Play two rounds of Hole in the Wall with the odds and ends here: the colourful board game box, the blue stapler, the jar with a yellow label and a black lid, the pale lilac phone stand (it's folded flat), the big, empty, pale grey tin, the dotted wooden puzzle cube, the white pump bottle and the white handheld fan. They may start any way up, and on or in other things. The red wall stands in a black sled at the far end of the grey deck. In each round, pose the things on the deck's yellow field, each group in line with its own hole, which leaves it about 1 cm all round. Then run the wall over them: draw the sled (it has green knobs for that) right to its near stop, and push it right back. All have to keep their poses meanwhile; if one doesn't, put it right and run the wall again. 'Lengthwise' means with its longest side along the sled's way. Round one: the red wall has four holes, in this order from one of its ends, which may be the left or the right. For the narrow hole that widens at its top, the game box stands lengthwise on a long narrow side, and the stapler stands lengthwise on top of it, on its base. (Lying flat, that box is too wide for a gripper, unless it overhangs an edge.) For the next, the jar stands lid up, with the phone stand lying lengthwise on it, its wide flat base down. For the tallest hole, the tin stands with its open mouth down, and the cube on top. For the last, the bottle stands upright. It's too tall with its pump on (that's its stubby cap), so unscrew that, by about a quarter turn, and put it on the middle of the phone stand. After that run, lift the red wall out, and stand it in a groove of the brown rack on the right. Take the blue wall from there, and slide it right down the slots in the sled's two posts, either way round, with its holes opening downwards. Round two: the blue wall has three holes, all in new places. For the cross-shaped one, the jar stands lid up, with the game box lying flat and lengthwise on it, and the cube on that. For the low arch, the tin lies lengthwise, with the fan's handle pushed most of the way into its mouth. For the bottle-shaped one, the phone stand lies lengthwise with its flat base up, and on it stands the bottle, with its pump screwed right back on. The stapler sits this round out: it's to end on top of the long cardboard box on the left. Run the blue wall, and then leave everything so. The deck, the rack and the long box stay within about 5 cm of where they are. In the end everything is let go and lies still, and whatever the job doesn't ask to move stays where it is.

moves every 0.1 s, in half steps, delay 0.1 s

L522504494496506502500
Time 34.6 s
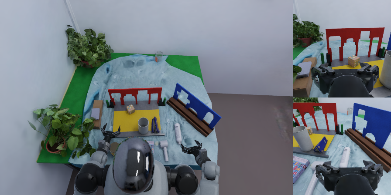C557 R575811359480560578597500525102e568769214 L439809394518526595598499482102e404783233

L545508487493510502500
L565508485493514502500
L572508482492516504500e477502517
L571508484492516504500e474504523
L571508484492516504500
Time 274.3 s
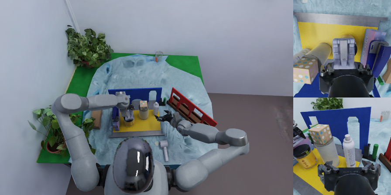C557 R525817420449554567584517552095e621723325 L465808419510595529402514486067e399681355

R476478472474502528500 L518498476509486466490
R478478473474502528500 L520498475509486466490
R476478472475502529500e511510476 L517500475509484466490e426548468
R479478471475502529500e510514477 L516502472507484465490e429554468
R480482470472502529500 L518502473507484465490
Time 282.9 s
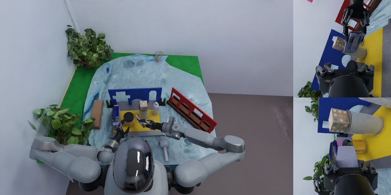C557 R490807393417542537540591488068e621738321 L466799391538528588529587459086e357736321

R514522495517506465490 L486490515479474484500
R516520492516504467490e500502497 L485490513479474484500
R520518490516504467490e500506497 L485490513479476484500
R525518491516506467490 L485490513479476484500e510492526
R526518490516506467490 L485490516478474486500e513488533
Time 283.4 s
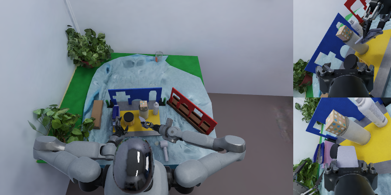C557 R496813393437559550567574498068e621737321 L461799395522543588551571452086e358739323

R526518490516506467490 L485486519481476485500
R525520491517506468490 L485486519481476485500
R526524492517504468490 L482488519481474485500
R531530496517504468490 L483486522481474485500e513470533
R530532503517506468490e479530524 L480490522481474485500e510458533
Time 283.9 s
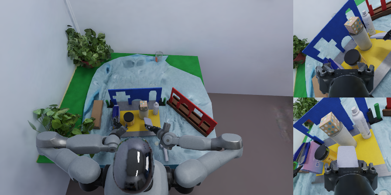C557 R506819393460566564587549503068e618738325 L456799398508559580571553453086e361737329

R531538509519506466490e472538526 L479488524481474488500
R529542512519506469490 L480492522480474487500
R530546520519504469490 L480488525481474485500
R529552525520504468490 L479490524481474485500e505454516
R523554536523504467490 L479490524481472485500e507446518
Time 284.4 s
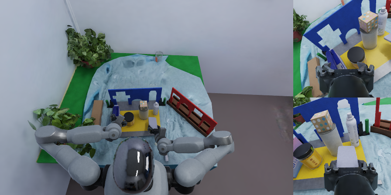C557 R514827398483561577598521504068e611745332 L451798401499574567586534463086e363730334

R515558539522504469490 L476490524480472487500
R507558531516502477490e454556517 L476492522480474487500
R501554518511500486490e469550501 L479490524481476488500
R503542510505500494490 L485492519489484491500e504460508
R499532504 L484492521489482491500e505454506
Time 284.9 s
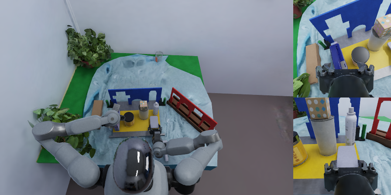C557 R517839405496551586600501504068e601756338 L446797405496586552596518478086e364722337

R499528502 L479496514480476490500
R497520498 L484494518488484493500
R497508498 L485494519491486493500
R496502499 L488498509486484492500e505470504
R496502499e501510493 L485494516488482493500e506464505
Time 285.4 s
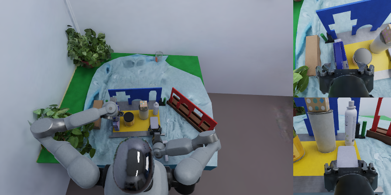C557 R518843406497551586600500504068e599758338 L443797407496592539599508491086e364716338

R496502499e502510491 L490494513495490496500
R498502499500500500522 L490498510494492495500
R500502500500500500522 L491498505491490493500
R500500500500500500519 L486496512489486494500e505478504
R501502498498500499507 L487496513489486494500e506474505
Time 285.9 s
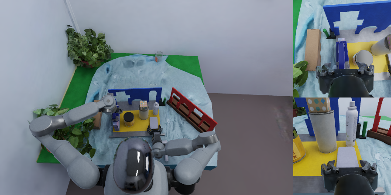C557 R517843406496550586600501504085e599759337 L441796409498595530600502501086e365711338

L491496511495492496500
L494498508
hold
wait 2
R503494490
R503488480
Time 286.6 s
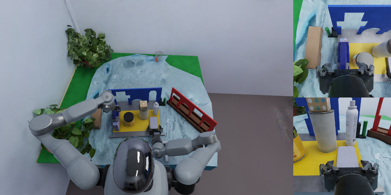C557 R517843406496551586600500504088e599759337 L439796410499596527600500506086e366709339

R500476457
R501468440
R497478452e519512469 Le504484501
R496486466e514518468 L498528509500504500500e507494508
R500488470 L497556520499508502500
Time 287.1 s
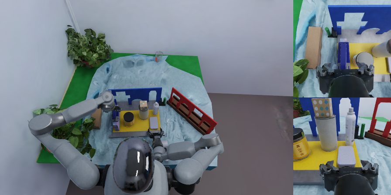C557 R518837396496551586600500504088e603759334 L439796411499596528600499505086e366708339

R500490477 L494552511496506502500
R499498489 L497550510
R501502496e504512485 L501560516
R500502497e505516481 L499554507
R500502497 L498540506
